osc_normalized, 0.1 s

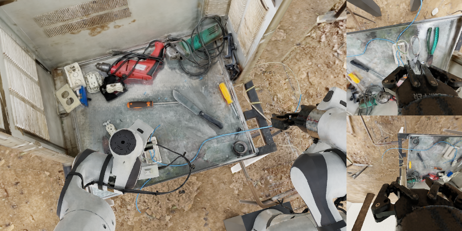R 345 -358 394, 45 1 -89, -3 100 0, 88. L 409 120 138, 12 0 -99, 9 100 1, 28. Camera 178 42 1255, 28 -8 -96, -27 -96 0

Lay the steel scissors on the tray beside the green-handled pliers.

[0.000, 0.000, 0.000, 0.000, 0.000, 0.000, -1.00, -0.021, 0.077, -0.130, 0.003, 0.047, -0.009, 0.99]
